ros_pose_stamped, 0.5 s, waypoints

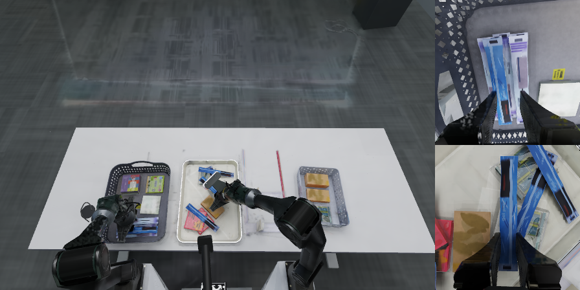R 294 -28 43, 32 21 -92, 71 -70 8, 19. L 177 321 63, 0 -1 -100, 100 -6 1, 30. Camera -84 -18 1031, 54 0 -84, -1 -100 -1
right_pose: {position: {x: 0.2940, y: -0.0281, z: 0.0434}, orientation: {x: -0.902, y: -0.384, z: -0.191, w: 0.038}}
right_gripper: {position: 0.0189}
left_pose: {position: {x: 0.1769, y: 0.3209, z: 0.0628}, orientation: {x: 0.727, y: 0.687, z: -0.001, w: 0.004}}
left_gripper: {position: 0.0296}

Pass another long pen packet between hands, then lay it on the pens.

right_pose: {position: {x: 0.2526, y: 0.0190, z: 0.0781}, orientation: {x: -0.887, y: -0.412, z: -0.198, w: 0.068}}
right_gripper: {position: 0.0065}
left_pose: {position: {x: 0.2149, y: 0.2491, z: 0.0956}, orientation: {x: 0.806, y: 0.592, z: 0.005, w: 0.004}}
left_gripper: {position: 0.0299}
